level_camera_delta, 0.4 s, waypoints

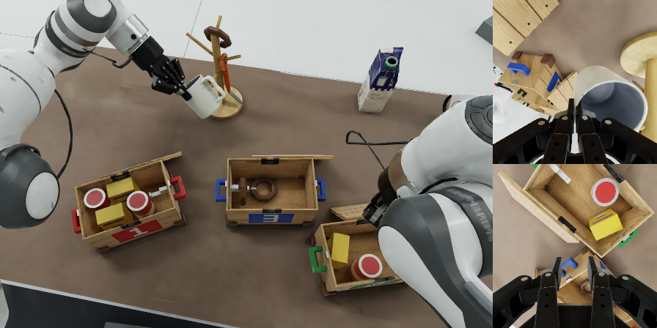R 245 624 228, -1 99 11, -65 7 -75, 34. L -161 710 563, 62 68 -38, 22 31 92, 5. Camera 880, -1 89 45, 100 1 0

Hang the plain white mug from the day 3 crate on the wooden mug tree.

R500500500500500500501 L507515517501499495495
